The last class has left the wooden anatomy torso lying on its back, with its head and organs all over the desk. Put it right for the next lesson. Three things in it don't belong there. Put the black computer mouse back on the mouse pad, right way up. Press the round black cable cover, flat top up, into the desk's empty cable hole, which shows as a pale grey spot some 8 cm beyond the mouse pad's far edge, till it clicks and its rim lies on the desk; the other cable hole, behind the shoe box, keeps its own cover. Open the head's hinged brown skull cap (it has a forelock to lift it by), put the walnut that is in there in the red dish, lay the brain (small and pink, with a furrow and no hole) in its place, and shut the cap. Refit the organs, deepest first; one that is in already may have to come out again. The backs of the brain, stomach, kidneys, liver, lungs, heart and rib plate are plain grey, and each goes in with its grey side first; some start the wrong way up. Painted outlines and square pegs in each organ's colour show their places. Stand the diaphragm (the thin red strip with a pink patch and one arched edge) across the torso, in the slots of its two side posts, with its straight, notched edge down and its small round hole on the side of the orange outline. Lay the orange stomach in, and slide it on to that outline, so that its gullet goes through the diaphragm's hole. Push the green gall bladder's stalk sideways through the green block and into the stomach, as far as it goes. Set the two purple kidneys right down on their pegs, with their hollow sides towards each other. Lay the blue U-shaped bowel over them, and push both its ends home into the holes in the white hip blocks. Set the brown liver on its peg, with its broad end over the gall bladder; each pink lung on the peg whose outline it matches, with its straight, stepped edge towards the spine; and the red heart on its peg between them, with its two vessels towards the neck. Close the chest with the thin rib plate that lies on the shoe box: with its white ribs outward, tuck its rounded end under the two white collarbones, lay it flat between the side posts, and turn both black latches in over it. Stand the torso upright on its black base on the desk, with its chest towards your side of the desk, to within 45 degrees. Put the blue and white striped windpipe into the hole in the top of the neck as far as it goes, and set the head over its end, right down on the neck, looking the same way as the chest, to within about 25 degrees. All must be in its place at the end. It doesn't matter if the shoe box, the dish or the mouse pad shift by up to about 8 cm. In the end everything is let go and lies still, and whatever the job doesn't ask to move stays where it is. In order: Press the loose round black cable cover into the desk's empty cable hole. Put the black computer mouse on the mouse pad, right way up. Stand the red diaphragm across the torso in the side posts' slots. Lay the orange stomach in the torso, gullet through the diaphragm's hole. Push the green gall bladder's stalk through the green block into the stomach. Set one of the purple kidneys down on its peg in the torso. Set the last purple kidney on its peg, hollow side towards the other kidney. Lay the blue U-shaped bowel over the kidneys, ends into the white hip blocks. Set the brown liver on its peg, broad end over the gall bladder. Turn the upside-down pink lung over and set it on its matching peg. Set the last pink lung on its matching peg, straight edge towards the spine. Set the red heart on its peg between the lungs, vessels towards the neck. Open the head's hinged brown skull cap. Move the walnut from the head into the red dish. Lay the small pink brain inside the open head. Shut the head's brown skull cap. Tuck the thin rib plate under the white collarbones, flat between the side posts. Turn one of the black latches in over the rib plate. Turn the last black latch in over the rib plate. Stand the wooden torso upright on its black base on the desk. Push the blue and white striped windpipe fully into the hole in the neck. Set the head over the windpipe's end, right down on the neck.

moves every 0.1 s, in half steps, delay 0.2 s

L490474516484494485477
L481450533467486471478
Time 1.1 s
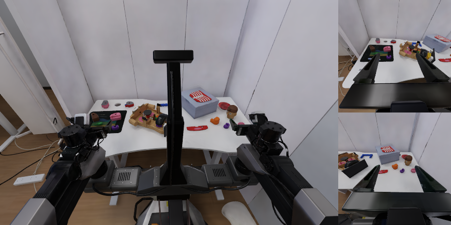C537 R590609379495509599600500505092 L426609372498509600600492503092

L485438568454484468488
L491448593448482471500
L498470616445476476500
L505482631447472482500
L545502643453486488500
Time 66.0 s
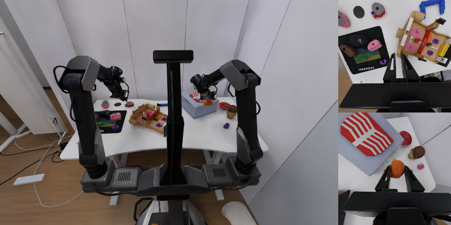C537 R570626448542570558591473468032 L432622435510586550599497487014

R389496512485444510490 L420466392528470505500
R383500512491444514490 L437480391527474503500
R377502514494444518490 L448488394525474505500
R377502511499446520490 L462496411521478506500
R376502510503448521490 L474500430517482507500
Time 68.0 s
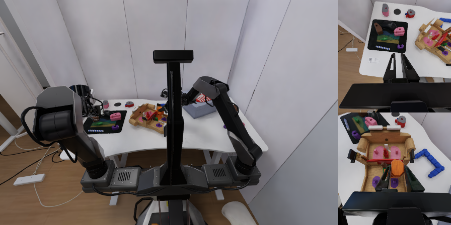C537 R489645446428557539549502587032 L410616398485566574598500520014

R501506502
hold
R501496504
R501496504
R501496504
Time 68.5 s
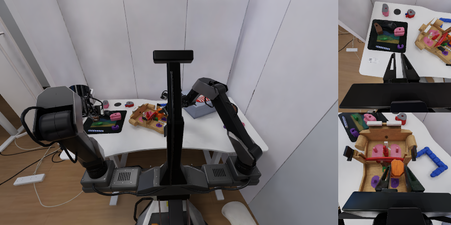C537 R489648446428557539549502587032 L410616398485566574598500520014

R501496502
R500496500
hold
hold
R498506501
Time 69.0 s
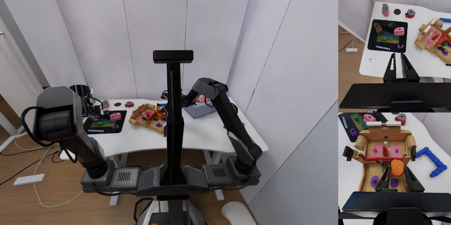C537 R489648446428557539549502587032 L410616398485566574598500520014

R498512501503498500490
R498512501
R503516500
R502516499
R500514500
R500516500
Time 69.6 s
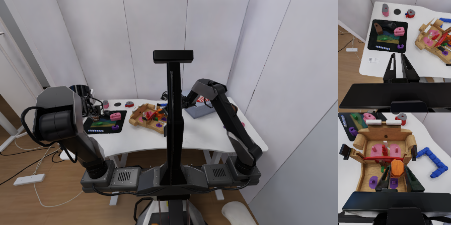C537 R489650446427556539548500588032 L410616398485566574598500520014

R502516499
R502514499
R502516499
R500516500
R500516500
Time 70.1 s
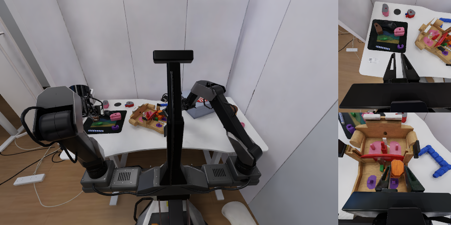C537 R489653446427556539548500588032 L410616398485566574598500520014

R502510499
hold
hold
hold
R497500500
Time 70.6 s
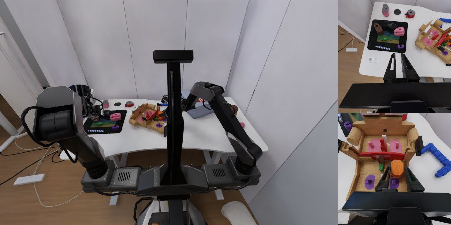C537 R489655446427556539548500588032 L410616398485566574598500520014

R492500499500502500490
R489500502
R486502502
R484502503
R484500503
R483500504
R483502504
R489500502
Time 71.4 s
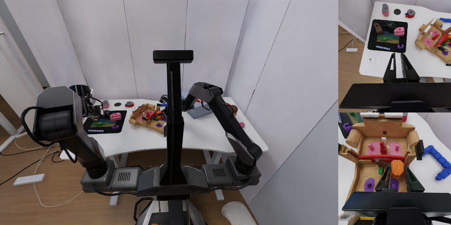C537 R486655447427556540548500588032 L410616398485566574598500520014

R494500500
hold
hold
hold
hold
hold
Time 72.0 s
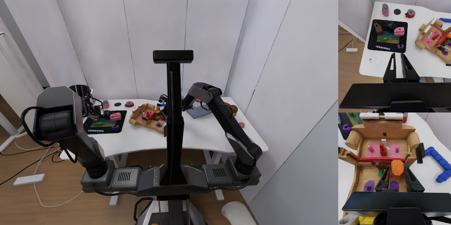C537 R485655448427556540548500588032 L410616398485566574598500520014

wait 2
R500500500498500501514 L487500519494484484522
R499500498500500500508 L476500537485470468522
R498478501 L468504554480464462512
R498456501 L462512560479460460500
R500440503 L462522560476456460500
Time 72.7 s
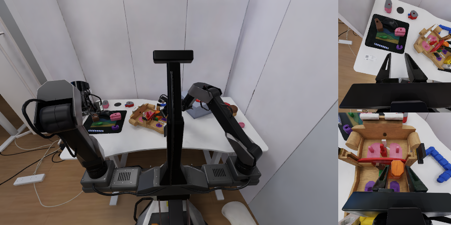C537 R485655448428556540548501588041 L408616401485571569593487533034

R500432506 L461528558474454461500
R500458503 L461536558475454466500
R501484502 L459544557474454467500
L461552553474452467500
L458556550474450470500
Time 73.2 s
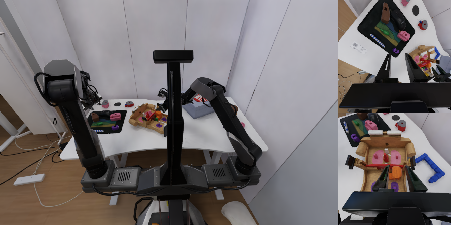C537 R484645448427556540548500588040 L400620415488586550565468569035

L460564545474450473500
L462570541472448474500
L465580536472448477500
L465584533472448480500
L469590525470448481500
